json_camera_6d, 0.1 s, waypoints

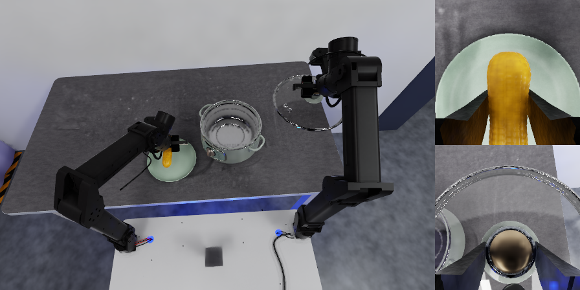R 299 -165 729, 4 -6 100, 100 2 -4, 46. L -191 6 923, 3 13 99, 100 -4 -2, 34. Camera 885, -2 -51 -86
{"right": {"position": [0.299, -0.165, 0.729], "rotation": [0.017, -0.998, -0.064, 0.999, 0.019, -0.039], "gripper": 0.046}, "left": {"position": [-0.191, 0.006, 0.923], "rotation": [-0.033, -0.990, 0.135, 0.999, -0.036, -0.022], "gripper": 0.034}}

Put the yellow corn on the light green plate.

{"right": {"position": [0.299, -0.164, 0.730], "rotation": [0.012, -0.998, -0.061, 0.999, 0.014, -0.033], "gripper": 0.000}, "left": {"position": [-0.189, 0.011, 0.936], "rotation": [-0.022, -0.994, 0.109, 0.999, -0.026, -0.040], "gripper": 0.000}}
